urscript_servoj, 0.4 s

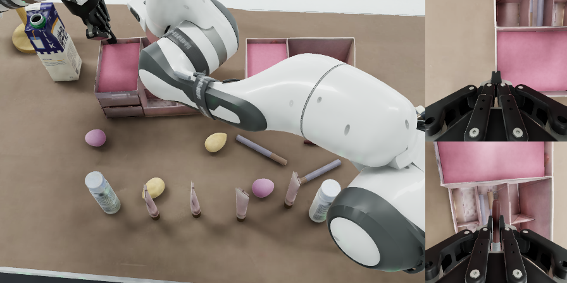R joints 38 51 10 -54 -12 126 -45, 620 200 120, 27 23 -93, 96 4 29, 11. L joints 7 29 -14 -87 -9 117 85, 702 346 114, 3 -26 -97, -99 -12 0, 3. Camera -5 -3 863, 50 8 -86, 9 -99 -4
servoj([0.6706, 0.8973, 0.1731, -0.9511, -0.2045, 2.2056, -0.7769]) # right
rq_move(222) # right
servoj([0.1287, 0.5034, -0.2474, -1.5205, -0.1631, 2.0486, 1.4872]) # left
rq_move(246) # left

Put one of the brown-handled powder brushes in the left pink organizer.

servoj([0.6714, 0.9693, 0.1735, -0.8631, -0.2085, 2.2344, -0.8079]) # right
rq_move(255) # right
rq_move(255) # left
